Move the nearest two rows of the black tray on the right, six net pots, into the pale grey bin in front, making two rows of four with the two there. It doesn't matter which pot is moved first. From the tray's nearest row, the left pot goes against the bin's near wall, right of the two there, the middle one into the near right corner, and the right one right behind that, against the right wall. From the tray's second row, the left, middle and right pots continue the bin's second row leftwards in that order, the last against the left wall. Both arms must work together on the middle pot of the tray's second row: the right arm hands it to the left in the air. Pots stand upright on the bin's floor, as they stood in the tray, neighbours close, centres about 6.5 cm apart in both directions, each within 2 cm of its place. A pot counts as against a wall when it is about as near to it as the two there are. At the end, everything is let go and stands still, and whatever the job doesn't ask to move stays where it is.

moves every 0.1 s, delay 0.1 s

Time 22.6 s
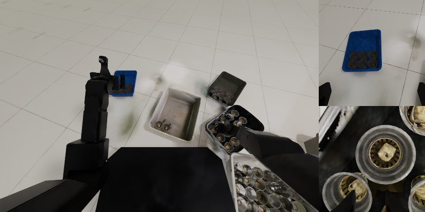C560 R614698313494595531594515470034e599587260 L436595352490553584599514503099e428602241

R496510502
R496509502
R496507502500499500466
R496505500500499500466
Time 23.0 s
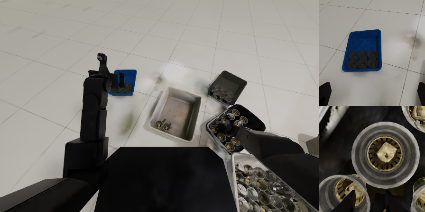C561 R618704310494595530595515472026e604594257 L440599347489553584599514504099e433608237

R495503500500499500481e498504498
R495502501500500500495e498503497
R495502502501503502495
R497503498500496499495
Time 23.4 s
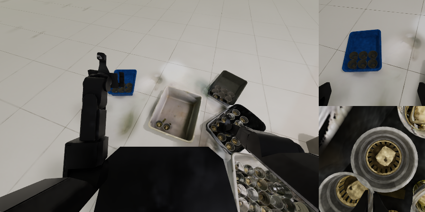C561 R618703312495595531594515470005e604594256 L440598347489553584599514504099e433608237

R501495498
R507485502
R506464511505500499495
R499449514505500499495
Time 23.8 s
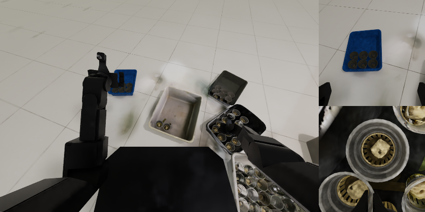C561 R620702309494596527595513472005e604597249 L440598347489553584599514504099e433608238

R494438518507495499495
R490434517507492501495
R493435516508489500496e509498470
R495439513506486499496e515493479
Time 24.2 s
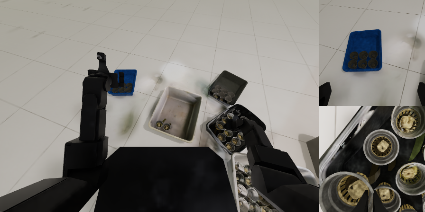C561 R619680310491596526596515477005e603602229 L440598347489553584599514504099e433608238

R493444506503483497496
R487445506504483498496
R469455506504481500496
R460465505503480500496
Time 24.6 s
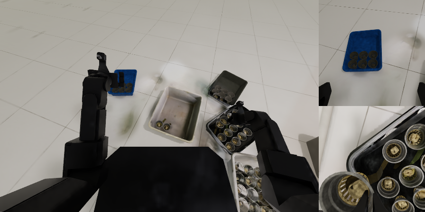C561 R613660312486596526599515499005e607600224 L440598347489553584599514504099e433608238

R459477504502482500496
R460485503502484500496
R465491501501487501496
R464492502501486501496e507496505
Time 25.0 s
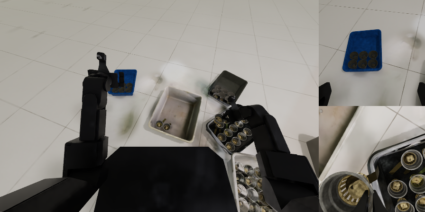C561 R600652313482596523597513522005e607599224 L440598347489553584599514504099e433608238

R459493503501484502496e508495509
R467493502501485500496
R472490505502487500496
R468489508502485500496
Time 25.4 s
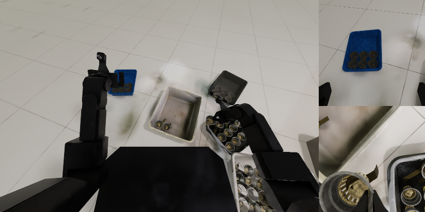C561 R586652311476596517591516539005e608599225 L440598347489553584599514504099e433608238

R468490509502487501496e508494517
R466493508502487502496e507494518
R467496504502484500496
R472495505502488500496
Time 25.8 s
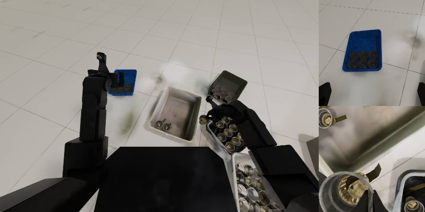C561 R573650312473595512581516556005e609598231 L440598347489553584599514504099e433608238

R468498506501488501496
R460500506501485502496e498497525
R459501506501487502496e497497526
R464505503500487501496
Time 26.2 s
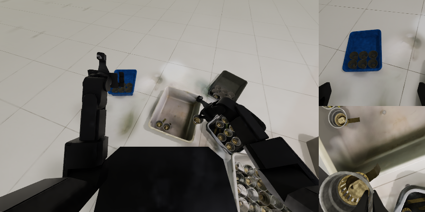C561 R562650313472596509569514571005e608597238 L440598347489553584599514504099e433608238

R465508502499487501496
R462508504499488502496
R458512504500487503496
R462517503500487502496e484501526
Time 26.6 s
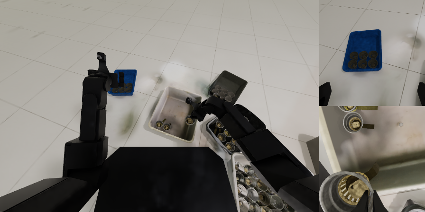C561 R550654314471596504556514582005e604597246 L440598347489553584599514504099e433608238

R465518502498489501496e484500526
R470522502499489501496
R471527502499489502496
R476529499498491501496
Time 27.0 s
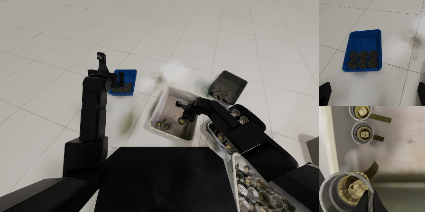C561 R540660315470595500543513589005e599597254 L440598347489553584599514504099e433608238

R482532500498492500496
R487533500498492500496
R491531500498494500496
R493519501498497500496
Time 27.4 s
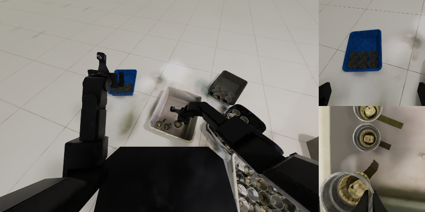C561 R534675315470595496530513594004e592597262 L440598347489553584599514504099e433608238

R494516500
R493515502
R493514501
R492512501
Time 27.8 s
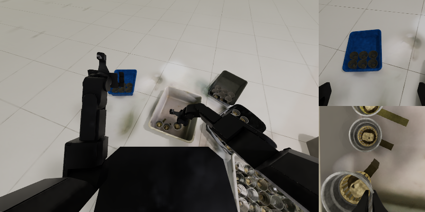C561 R535682314471595494528515595004e588596267 L440598347489553584599514504099e433608238

R493509502
R493507503
R493506503
R492505503
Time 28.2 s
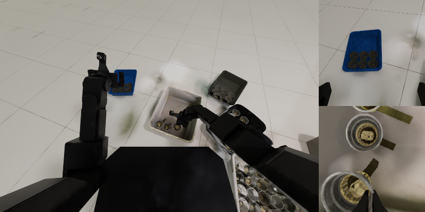C561 R535687314471596493528515595004e586596269 L440598347489553584599514504099e433608238

R491505503
R491504503
R492501503
R492499503
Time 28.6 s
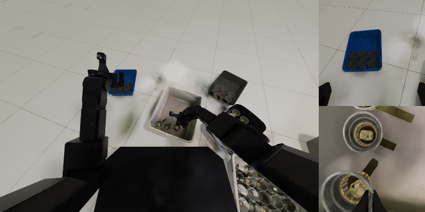C561 R535689314471596493528515595004e584595270 L440598347489553584599514504099e433608238

R492498504
R492497504
R491497504
R491497504
R492498503
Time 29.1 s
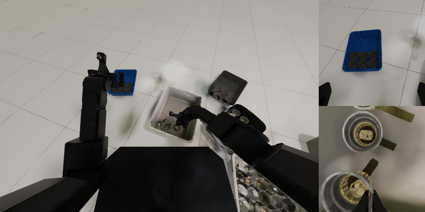C561 R534689314471596493528515595004e584595270 L440598347489553584599514504099e433608238

R496499501
hold
hold
hold
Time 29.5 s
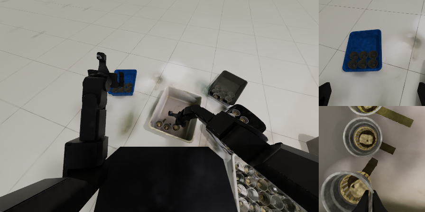C561 R533689314471595493528515595004e583595271 L440598347489553584599514504099e433608238

hold
hold
hold
hold
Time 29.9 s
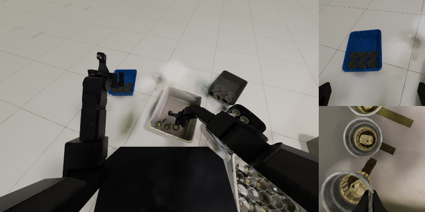C561 R533689314471595493528515595004e583595271 L440598347489553584599514504099e433608238

hold
hold
hold
hold
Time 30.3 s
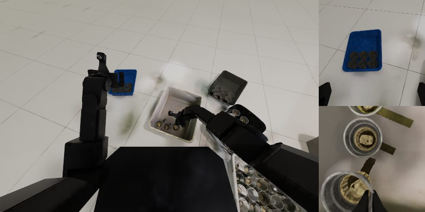C561 R533689314471595493528515595004e583595271 L440598347489553584599514504099e433608238

hold
hold
hold
hold
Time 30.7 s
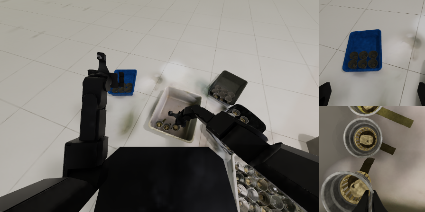C561 R533689314471595493528515595004e583595271 L440598347489553584599514504099e433608238

hold
hold
hold
hold
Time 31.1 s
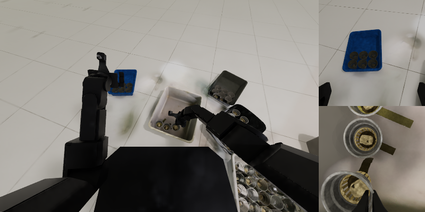C561 R533688314470595493528515595004e583595271 L440598347489553584599514504099e433608238

hold
hold
hold
hold
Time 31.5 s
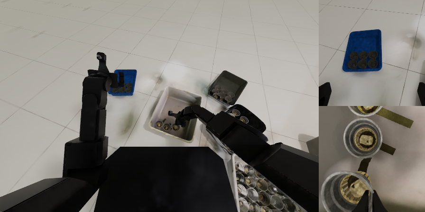C561 R533688314470595494528515595004e583595271 L440598347489553584599514504099e433608238

hold
hold
R499516498500499501496
R499530496501499502496
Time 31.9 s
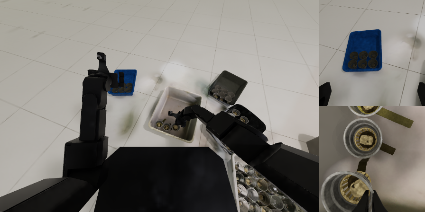C561 R532689315468595494527515595004e582595272 L440598347489553584599514504099e433608238

R504534495498501497496
R503530495497501497496
R502523498498500498496
R506515499498501496496
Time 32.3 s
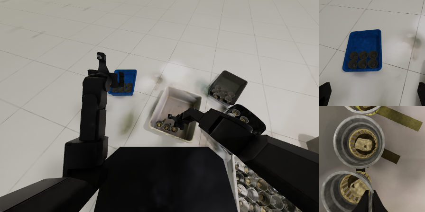C561 R530700314465594496526514596004e571593279 L440598347489553584599514504099e433608238

R509511497497501495496
R510511496498501497496
R510512498
R507508499500501499521 L499502500
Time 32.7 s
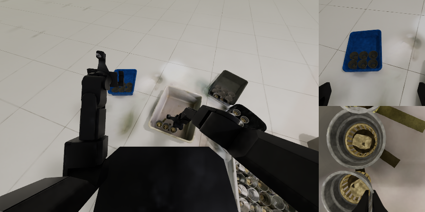C561 R528701316468594495527515595004e559588285 L438595349489553584599514504099e430607241

R506505500500500499521
R508504498500501500515e500501501
R509505495 L498499500
R513505495500496496500 L498499500
